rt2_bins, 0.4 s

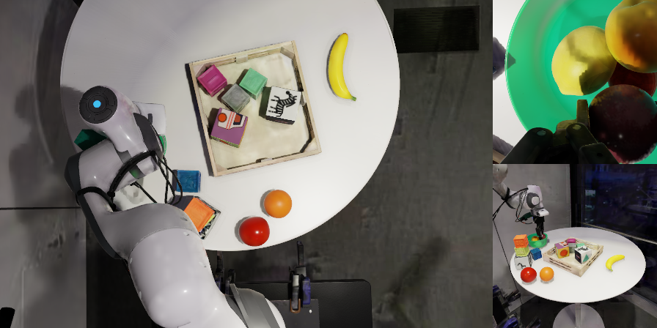R 590 276 81, -1 -1 -100, 67 74 -2, 50. Camera 422 27 1200, 8 0 -100, -2 -100 0

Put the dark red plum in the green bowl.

0 128 128 123 129 127 128 61
